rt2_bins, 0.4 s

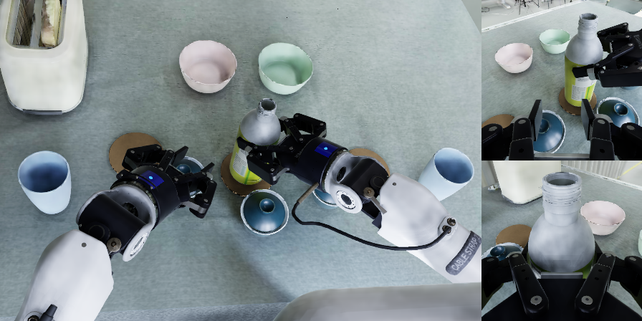R 475 19 134, 69 61 -38, 66 -75 -1, 67. L 394 128 178, 67 -55 -50, -64 -77 0, 45. Camera -2 208 861, 49 -19 -85, -11 -98 15

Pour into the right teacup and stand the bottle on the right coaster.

0 140 120 149 128 127 128 179 128 128 128 128 128 128 127
